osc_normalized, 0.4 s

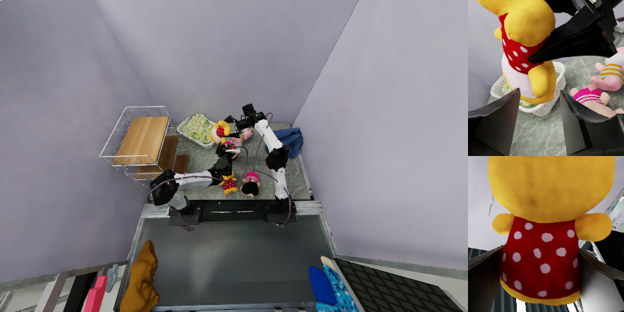R 389 49 339, -15 93 -34, -85 -30 -44, 76. L 311 47 302, 99 -1 11, 4 -90 -44, 48. Camera -174 10 971, 52 -2 -86, -2 -100 1

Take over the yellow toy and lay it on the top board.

[0.000, 0.000, 0.000, 0.000, 0.000, 0.000, 0.18, 0.071, 0.008, 0.007, 0.000, -0.001, 0.004, -0.11]
